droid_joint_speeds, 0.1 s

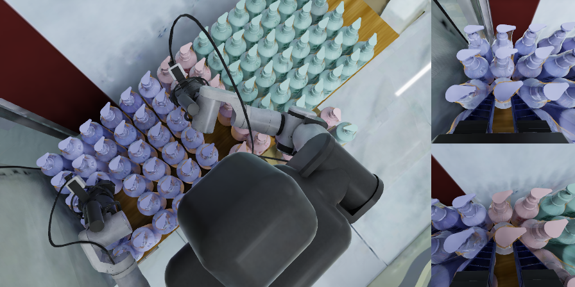R joints -25 -24 26 -103 1 74 -43, 487 -197 196, 68 -11 -72, -16 -99 0, 33. L joints -3 22 -6 -117 11 65 75, 432 246 194, 69 -4 -72, -6 -100 0, 32. Camera 119 -17 1230, 12 -12 -99, -69 -72 0

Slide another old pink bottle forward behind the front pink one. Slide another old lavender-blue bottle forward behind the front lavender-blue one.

[0.02, -0.01, 0.01, -0.02, 0.00, 0.01, -0.01, 1.00, -0.03, 0.00, 0.00, 0.01, 0.02, 0.05, 0.00, 1.00]
